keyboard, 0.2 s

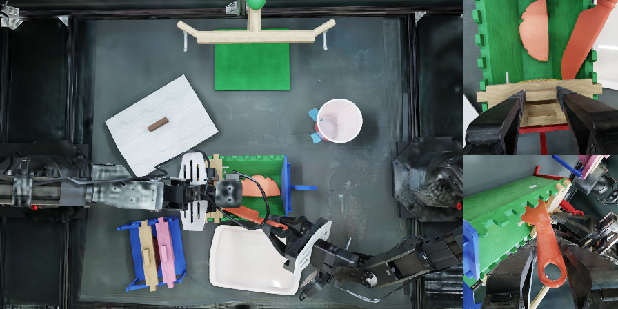R 60 757 -95, -80 51 32, -60 -71 -37, 21. L -54 789 -24, 43 90 0, 0 0 -100, 33. Camera 900, -2 100 7, 100 2 0

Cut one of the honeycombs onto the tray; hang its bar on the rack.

R> d15 r12 k1 e1 l1 x21 L> x33
